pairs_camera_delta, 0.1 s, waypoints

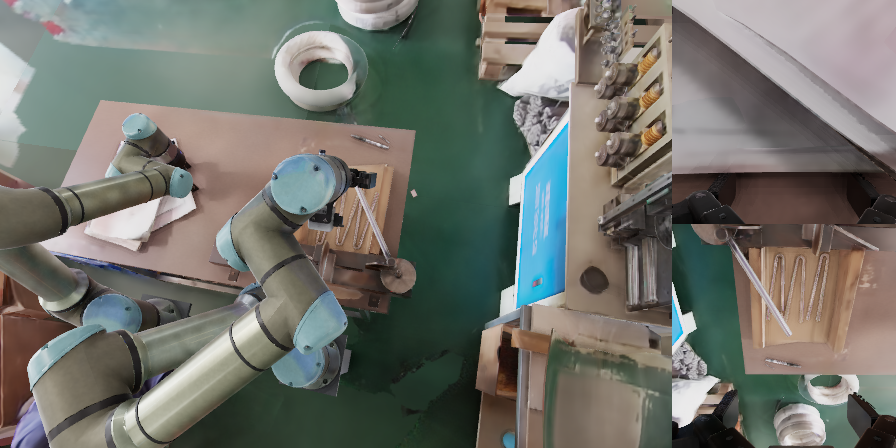R 10 -101 790, 17 -17 97, -98 -13 15, 88. L -485 -153 1312, 12 33 94, -39 -85 35, 87. Camera 1130, -11 -33 -94

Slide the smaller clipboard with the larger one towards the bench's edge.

R: position x=+0 y=+0 z=+0 | L: position x=-10 y=+2 z=+1 rotation rx=+0.3 ry=+0.2 rz=+0.9 grip=-1
